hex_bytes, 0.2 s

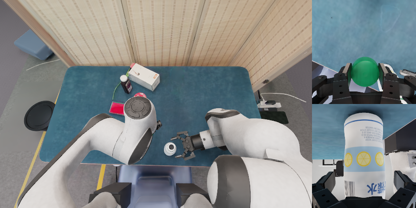R 78 773 72, -92 34 -20, 21 -1 -98, 85. L -54 639 126, 0 100 0, 90 0 44, 38. Camera 870, -3 92 40, 100 3 0

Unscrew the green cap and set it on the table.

7FA7FE60A8008008000168BF770A59800800800FF6
